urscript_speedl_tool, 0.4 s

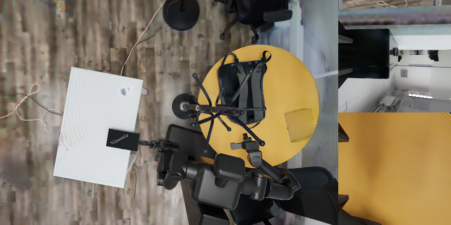R 604 1616 -269, 17 98 3, -15 0 99, 76. L -192 1695 -296, -99 -1 17, 0 -100 -1, 38. Camera 1746, 2 100 -3, 100 -2 0

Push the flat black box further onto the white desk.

speedl(in_tool([0.000, 0.000, 0.000, 0.00, 0.00, 0.00]), a=5) # right
rq_move(73) # right
speedl(in_tool([0.000, 0.000, 0.000, 0.01, 0.00, 0.00]), a=5) # left
rq_move(205) # left
